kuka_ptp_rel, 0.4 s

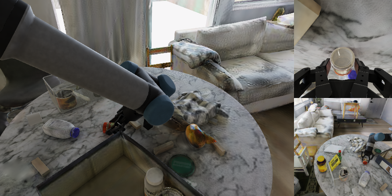R joints -212 -52 92 -89 -71 20, 524 -72 31, -35 61 -71, -86 -50 0, 49. Camera 143 -511 572, 66 47 -58, 58 -82 0

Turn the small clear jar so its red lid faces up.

PTP_REL {A1 2.31, A2 -6.55, A3 8.72, A4 -15.97, A5 -4.56, A6 6.15}
GRIP(60.1)
